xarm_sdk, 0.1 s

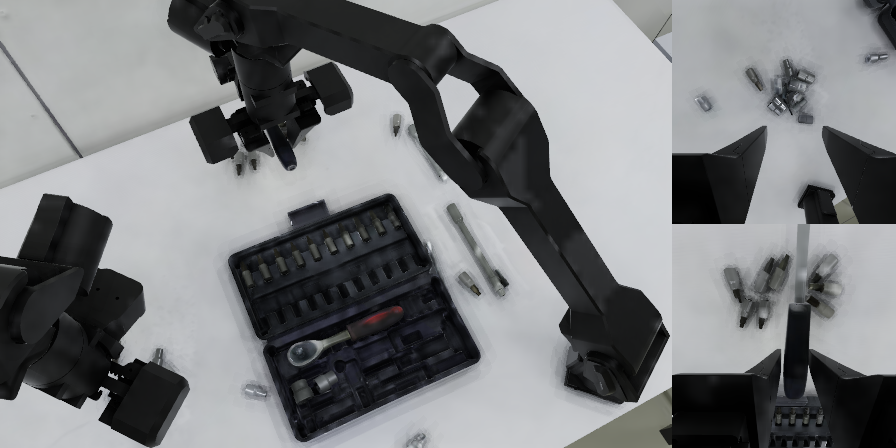R 405 -88 57, -2 -2 -100, 1 -100 2, 20. L 190 182 101, -1 1 -100, -76 -65 0, 50. Camera -5 26 703, 39 -18 -90, -43 -90 0
right.set_servo_cartesian([404.6, -88.3, 57.3, 179.0, 1.4, 0.4])
right.set_gripper_position(197)
left.set_servo_cartesian([190.4, 182.3, 101.4, 180.0, 1.1, -49.5])
left.set_gripper_position(490)

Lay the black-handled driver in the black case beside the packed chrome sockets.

right.set_servo_cartesian([360.4, -89.4, 89.6, 179.0, 1.5, 10.7])
right.set_gripper_position(0)
left.set_servo_cartesian([190.4, 182.3, 101.4, 179.9, 1.2, -49.5])
left.set_gripper_position(488)
